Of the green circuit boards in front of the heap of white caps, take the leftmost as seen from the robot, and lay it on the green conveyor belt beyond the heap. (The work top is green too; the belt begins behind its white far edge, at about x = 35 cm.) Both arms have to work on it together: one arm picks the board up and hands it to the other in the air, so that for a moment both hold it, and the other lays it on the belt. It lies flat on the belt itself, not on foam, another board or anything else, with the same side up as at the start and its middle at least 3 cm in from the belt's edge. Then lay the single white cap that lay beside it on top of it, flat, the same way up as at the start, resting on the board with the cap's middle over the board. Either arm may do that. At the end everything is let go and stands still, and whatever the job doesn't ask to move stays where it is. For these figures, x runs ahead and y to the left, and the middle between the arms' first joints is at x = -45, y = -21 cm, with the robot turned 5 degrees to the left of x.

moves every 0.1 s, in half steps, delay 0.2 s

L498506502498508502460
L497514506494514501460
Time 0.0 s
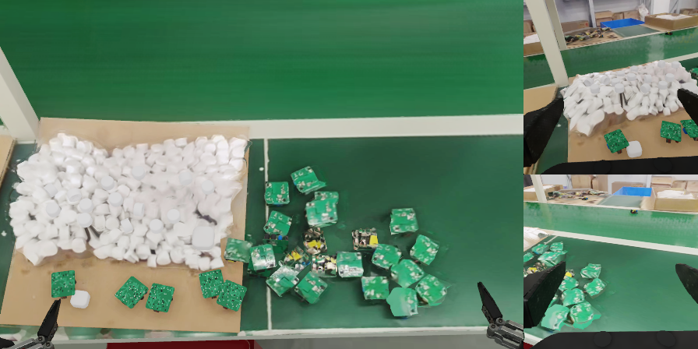C562 R583725334473525593596500528101e598737178 L419724329524525594597500476101e409736174

L489526511490522503469e412446517
L487530513485530505488e389426527
L481542512483532508500
L478538514485532509500
L482536514485532509500e412424557
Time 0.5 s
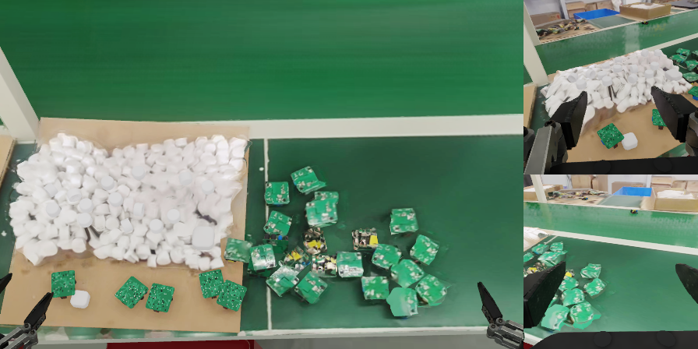C562 R583725334473525593596500528101e598737178 L419730331543534583589500454061e393726180

L480536514487532511500e417418564
L483542512487532511500
L480540514487532511500
L482536514487532513500
L480536514489532513500
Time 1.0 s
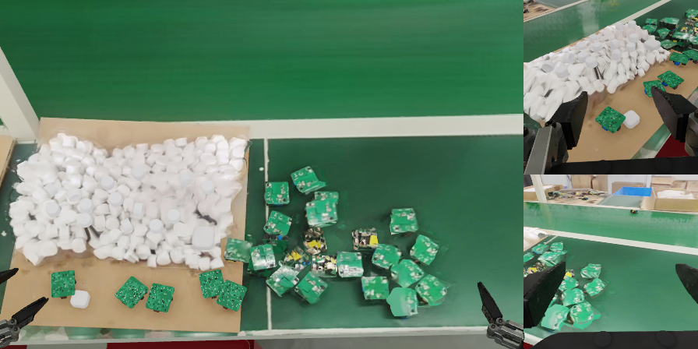C562 R583725334473525593596500528101e598737178 L417738334563547562570500429061e374706196

L482538514489532513500
L479538512491526511500
L479530506491518511500
L485532507493524511500e513586554
L490524517495530512500e522614577
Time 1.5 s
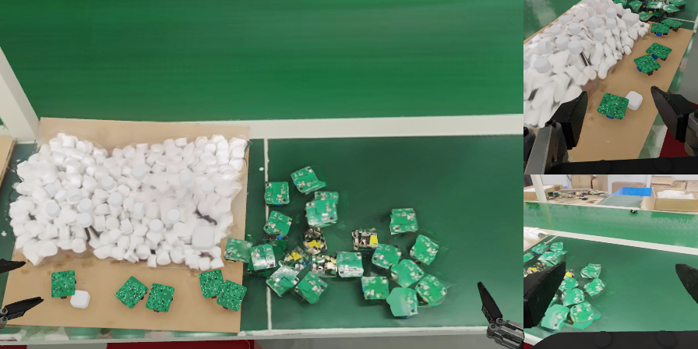C562 R583725334473525593596500528101e598737178 L414746335571558540550499413061e365689217

L497502526500516504500
L492498523501514506500
L491514511499520510500
L496516516497520506500
L495506512500510504500e500488536
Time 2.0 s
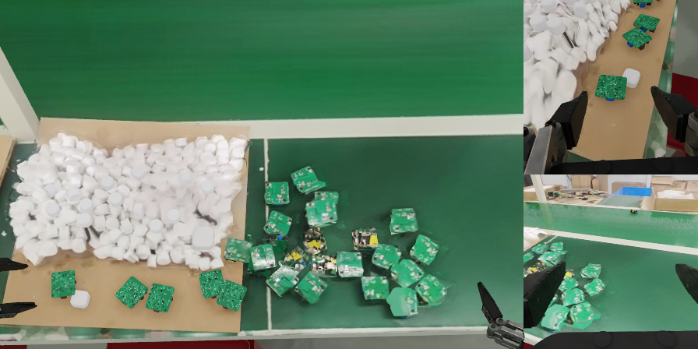C562 R583725334473525593596500528101e598737178 L412752337572566523531500405061e368702229

L495504510500508504500e495476526
L490512503497512508500
L495514508499514506500
L493514507499514506500
L493514505497512506500
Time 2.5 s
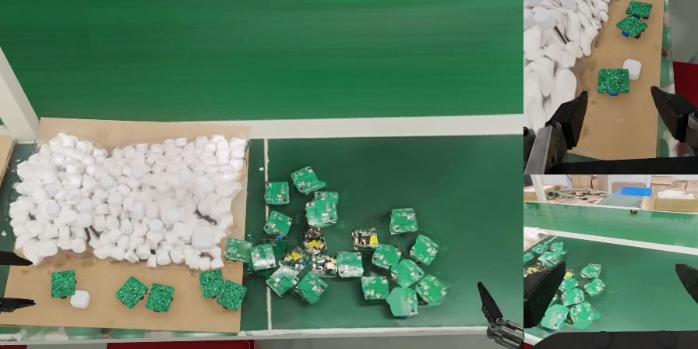C562 R583725334473525593596500528101e598737178 L412754339571569514520500402061e369701239

L492508501497506506500
L494502499
hold
hold
hold
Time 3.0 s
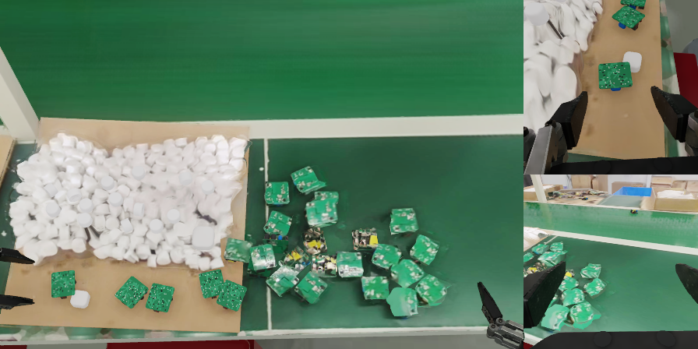C562 R583725334473525593596500528101e598737178 L411756340570571510514500401061e369696244

L510512503
L520522504
L526528503
L522524502
L516518502e498488504
L514514501e498484504
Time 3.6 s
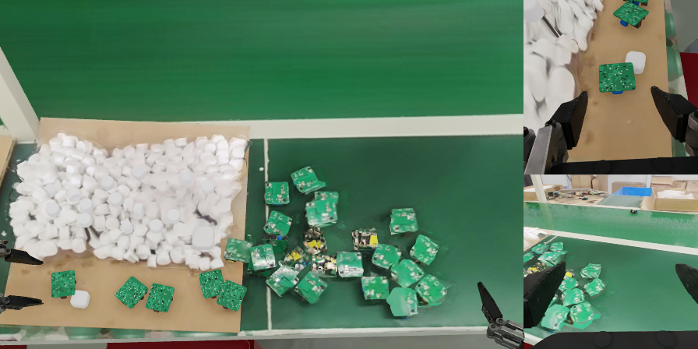C562 R583725334473525593596500528101e598737178 L414760341569571510514500401061e369697244

L510512501
L512510503
L514510503
L512512501500498498500
L508508499
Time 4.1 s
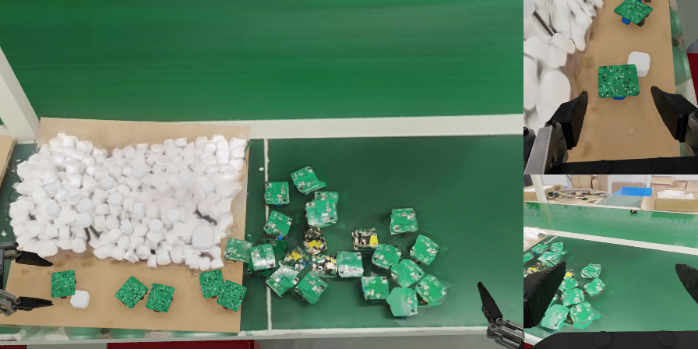C562 R583725334473525593596500528101e598737178 L417763341569571510514500401061e369695245

L502504498e498490502
Le498488504
hold
hold
hold
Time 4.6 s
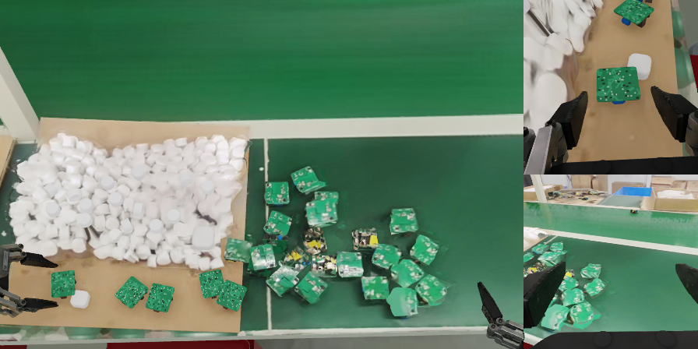C562 R583725334473525593596500528101e598737178 L418764341570571510515500401061e369695245

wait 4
L502502502
L504506502500502502500
L504504500
L504502500
hold
hold
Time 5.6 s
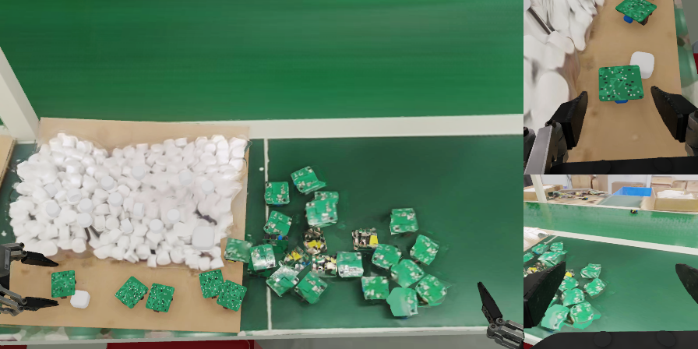C562 R583725334473525593596500528101e598737178 L418764342569571510515500401061e369695246

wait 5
R484500502498494500461 L502500500500500500460
R465502507496488500461 L502500500500500500460
R443502510494480497470e570464525 L500500500500500500460
R430502513492474497489e589448537 L500500500500500500460
R449508509492480495500 L500500500500500500460
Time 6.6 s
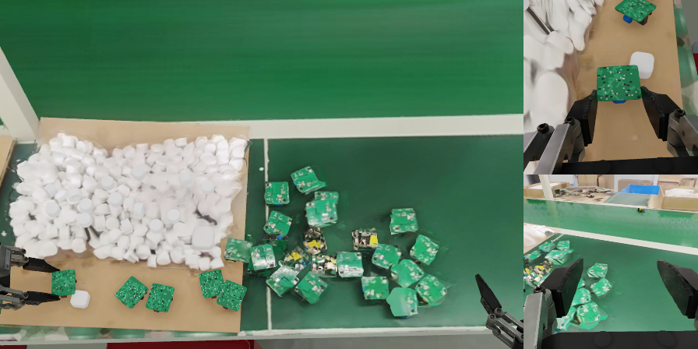C562 R577724335466527590593500536065e604734182 L418764342569571510514500401041e369694246

R451508511492482495500 L500500500500500500460e496484500
R436504512492476497500e573450554 Le496482502
R447500511494480497500e570440543
R451508509492482495500 L498472500
R437508510492478495500 L498442500
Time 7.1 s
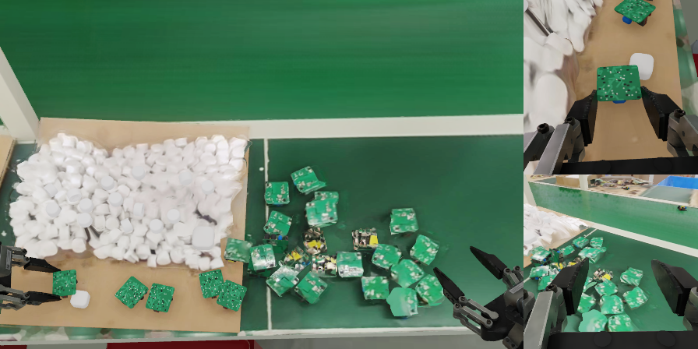C562 R562725338450534580585500553063e621723192 L418764342569571510514500401041e369692246

R449502511494482495500e556440558 L502444502502502500490
R455502509494482495500e556426558 L518446506502506500490
R451510509495480493500 L532442505500508500490
R449506511494480495500 L539430510502508498490
R449504511494482495500e540412578 L551448511502508498490
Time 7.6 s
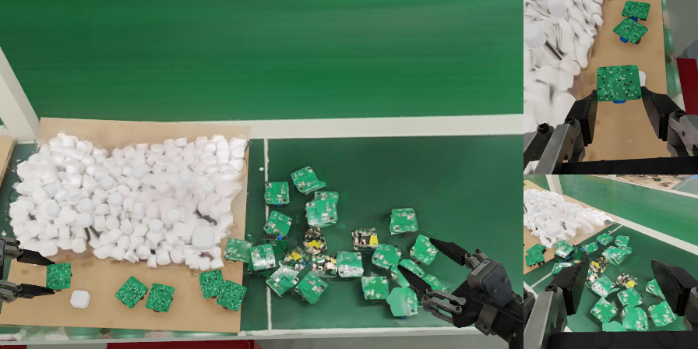C562 R548726340439540568574500567063e634705208 L421752342569572507512499401041e368690247

R448502513495482493500e539382586 L563466514502510500490
R449508511495480491500 L575474514500512500490e512488537
R473506509497488494500 L549480509500508498490e506482525
R485518509495490489500 L545488509502508500490
R461512508494484495500 L555492512500508500490
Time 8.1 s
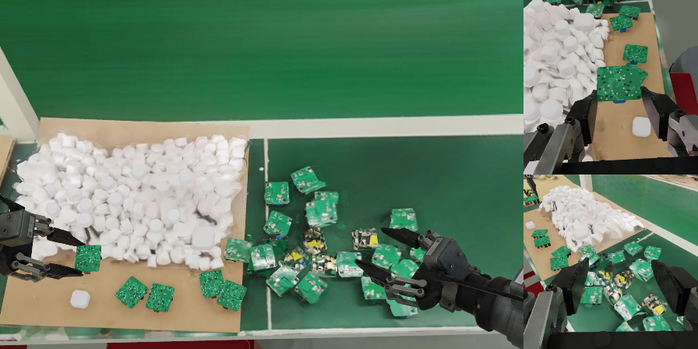C562 R535725343430545556563500578063e641675230 L434743345571571502504500400041e371688254

R449512509495480491500 L577488514500510500490
R469512505497488494500 L550492507500508500490
R467506507498488496500 L550492507502508500490
R455504507496484496500 L559492512500508500490e516488536
R447502511497480494500 L577490514500510500490e523486547
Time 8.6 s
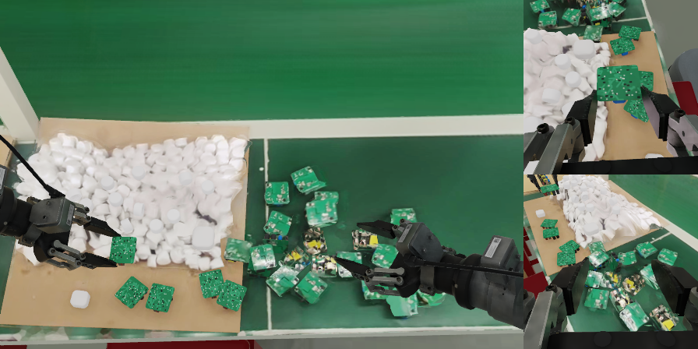C562 R526727344426549546553500585063e635650248 L447741347570571498497500400041e374687262

R467502509498486496500 L545494509500506500490
R467506511498488496500 L543494510500506500490
R453508511497484494500 L557494514500508500490
R442504512497480494500 L577490514500512500490
R465502510498488496500 L545494509500506500490e519482530
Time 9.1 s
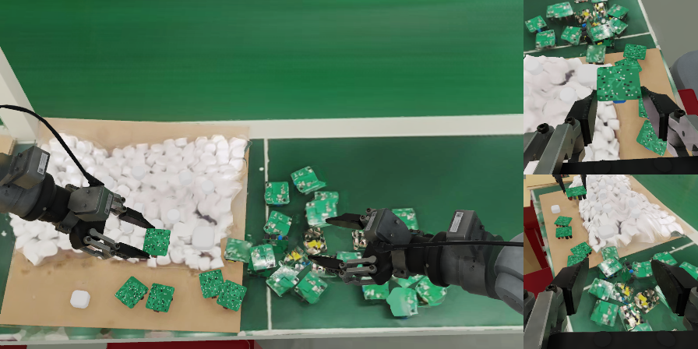C562 R514728346423554533539500592063e626643262 L462739350570571492490500401041e379686270

R467510513500490496500 L545494509500506500490e519478528
R453516511498486496500 L555496512500506500490
R444516512498486498500e458506556 L571492511500510500490
R465510512500492498500e474510536 L545494509
R473514507500494498500 L536496504500502500490
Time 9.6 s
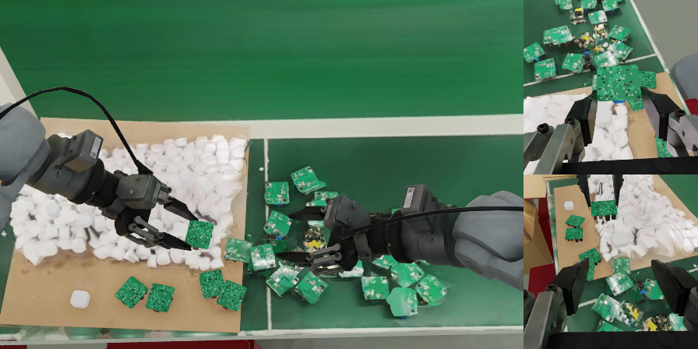C562 R502730348421557523528500596063e616640275 L477738352569571487482500402041e386683279

R473518505 L532500499500502500490e509484511
R476518504500496500500 L537500494e511480513
R481514506 L529500495
R485510507 L522500496500502500490
R487508505500498500500 L521498496
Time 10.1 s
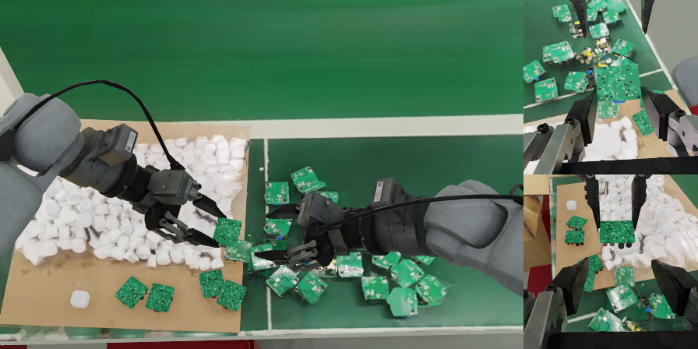C562 R497734350421558520524500597063e611641282 L485738352569571486480500402041e390681284

R490508503 L518498498
R490508503 L516498498500502500490e505482507
R488508503 L519498496e507478507
R487506505500498502500 L514500497
R494504503 L508500499
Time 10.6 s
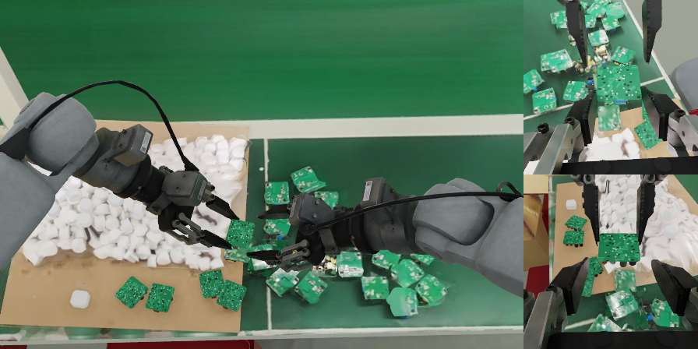C562 R494736350421558519523500597063e608642284 L490737352569571485479500402041e392680285

L506500499
hold
hold
hold
R500500500500500500460
R500500500500500500460
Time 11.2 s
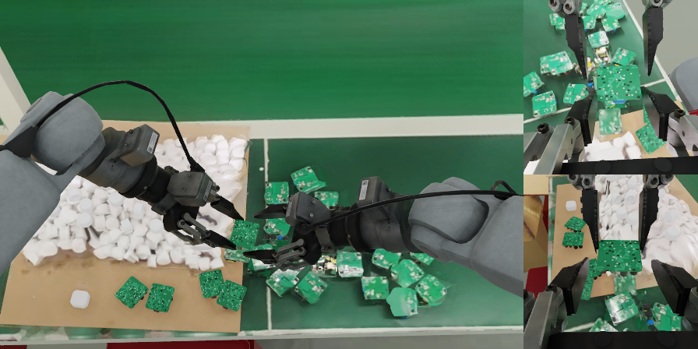C562 R493736351420557518522500597063e608643286 L491737352569571485479500402041e392679286

R498500500500500500460
R500500500500500500460
R500500500500500500460
R500500500500500500460
hold
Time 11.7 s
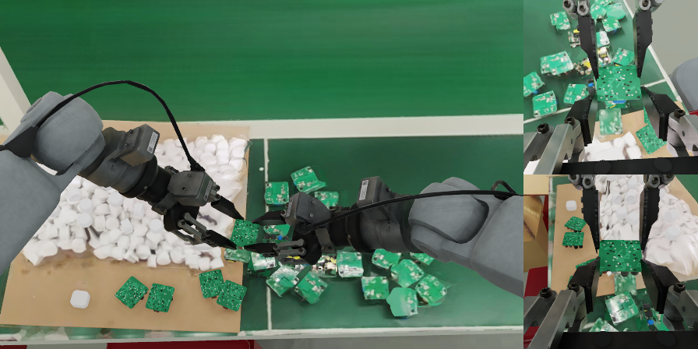C562 R493736351420557518522500597042e608643286 L491737352569571485479500402041e392679286

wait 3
L500498498500502500514
L500498498500502500513
L500498500500500500512
hold
L475478508
L454458513e489464489
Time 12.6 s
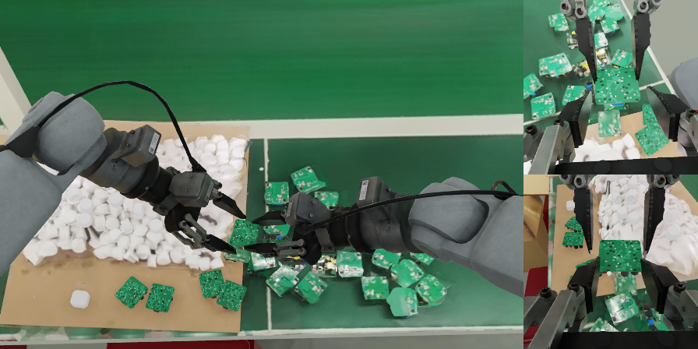C562 R493736351420557518522500598042e608643286 L491737351569571484478499402053e392678285

L460464518e491464491
R499500514500506500490 L449478507502486500500
R499500528500510500490 L436484494500474500500
R500500522500508498490 L444486494500478500500
R500500542500514498490 L461496484502478498500
